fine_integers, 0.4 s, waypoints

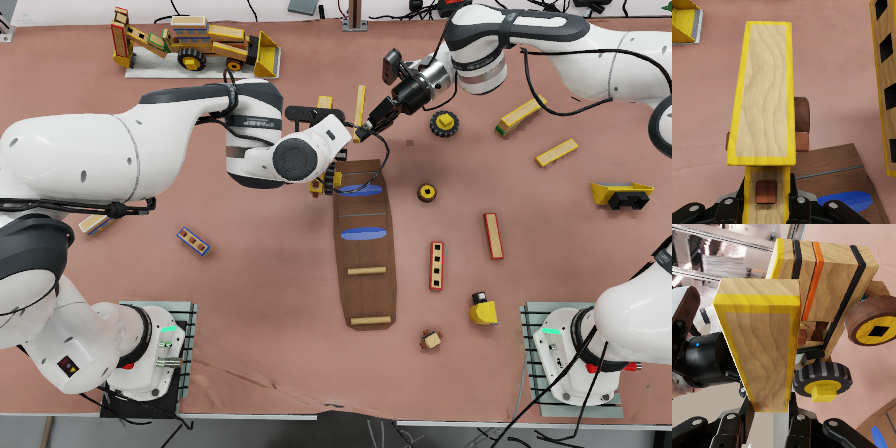R 438 -9 239, -59 78 -20, 24 -7 -97, 31. L 426 87 182, 51 -7 -86, -11 -99 1, 32. Camera -49 27 1057, 31 3 -95, 0 -100 -3
43759,-888,23904,-16439,-6899,3573,3107,42633,8733,18151,29816,-1535,8302,3230

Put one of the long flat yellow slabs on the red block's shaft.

44139,658,23967,-16032,-6314,3829,2,42476,8557,17192,29614,-1880,8373,5
